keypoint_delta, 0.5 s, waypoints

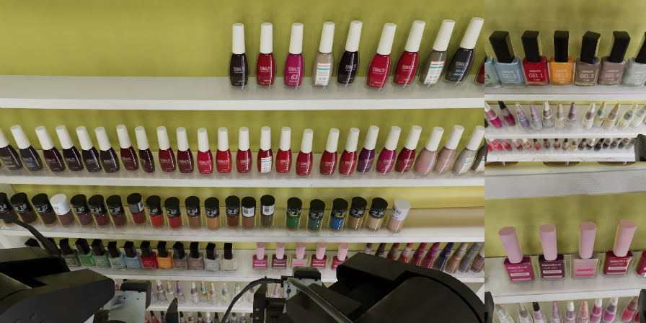R 87 565 327, 5 24 97, 100 1 -5, 97. L -179 573 295, 2 37 93, 100 0 -2, 97. Camera 503, -1 63 78, 100 1 0

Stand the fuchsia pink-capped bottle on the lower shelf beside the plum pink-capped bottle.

R535492480485514491494517501 L500500500504500500495500500
